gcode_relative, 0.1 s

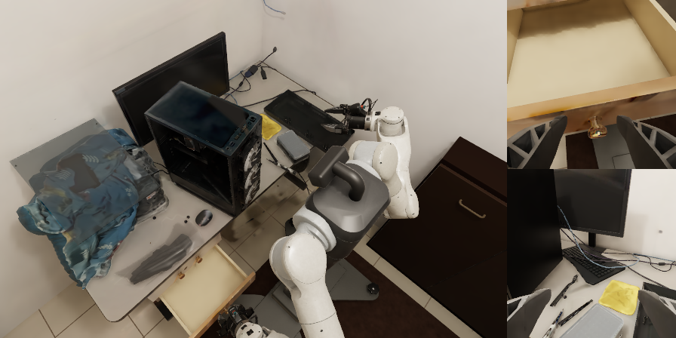R 259 -400 259, 90 37 -23, 38 -92 0, 82. L 133 370 -120, 67 -12 -73, -26 -96 -7, 49. Camera -70 463 1194, 35 -43 -83, -77 -64 1

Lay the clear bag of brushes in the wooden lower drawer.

T2 G91 G1 X6.2 Y3.0 Z12.2 A1.8 B0.9 C-3.3 S82.2
